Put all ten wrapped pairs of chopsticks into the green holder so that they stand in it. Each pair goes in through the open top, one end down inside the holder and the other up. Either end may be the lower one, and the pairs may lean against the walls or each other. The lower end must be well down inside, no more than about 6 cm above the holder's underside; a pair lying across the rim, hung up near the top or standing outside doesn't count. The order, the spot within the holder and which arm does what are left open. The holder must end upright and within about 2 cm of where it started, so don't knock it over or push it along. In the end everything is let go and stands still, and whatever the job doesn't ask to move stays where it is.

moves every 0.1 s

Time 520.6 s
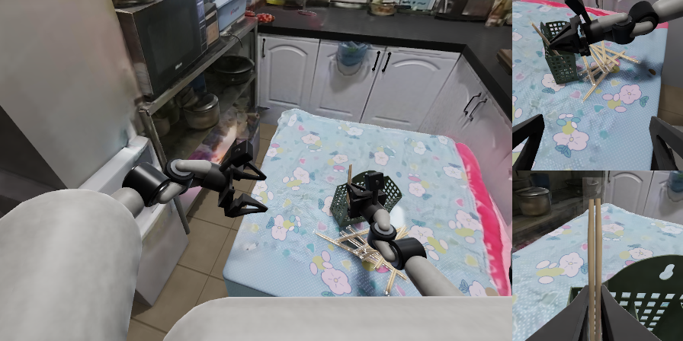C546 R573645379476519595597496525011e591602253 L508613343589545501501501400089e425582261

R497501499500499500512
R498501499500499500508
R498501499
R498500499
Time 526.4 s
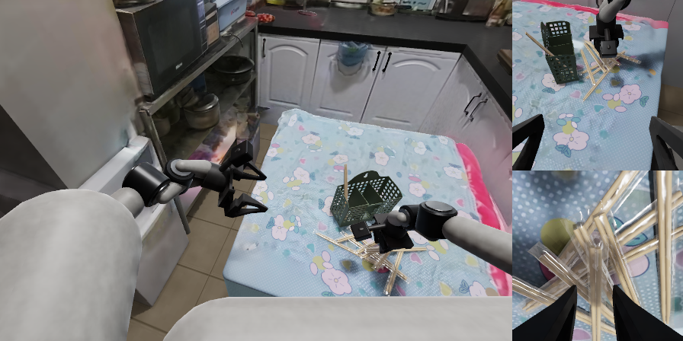C546 R593671340500600499492501600030e614573266 L508613343589545501501501400089e425582261

R501506501
R501505501
R501504501
R500506500
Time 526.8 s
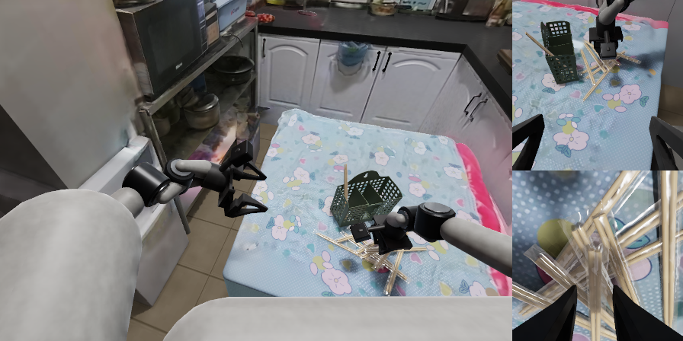C546 R593673340500600499491501600030e613574267 L508613343589545501501501400089e425582261

R500507500
R499507500
R500505500
R500504500
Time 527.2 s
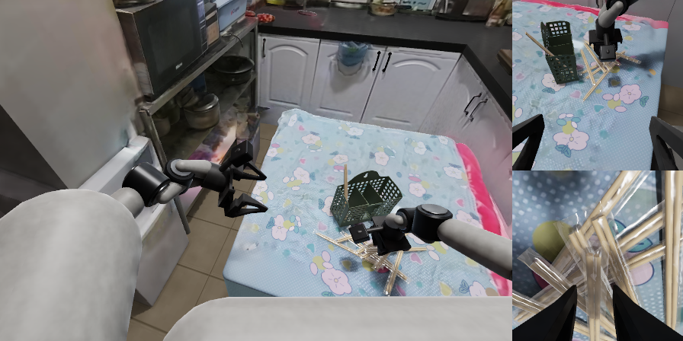C546 R593675341500600499491501600030e612576267 L508613343589545501501501400089e425582261

R501502501500499500495
R500501500500499500495
R500501500500500500490
R500501499500500500490
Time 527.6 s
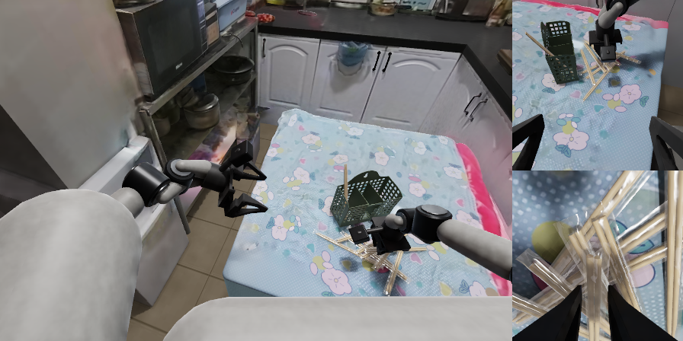C546 R593675340500600498490502600022e611576267 L508613343589545501501501400089e425582261

R500501499500500500490
R501500500500500500492
R501500500500500500494
R500499500500500500495
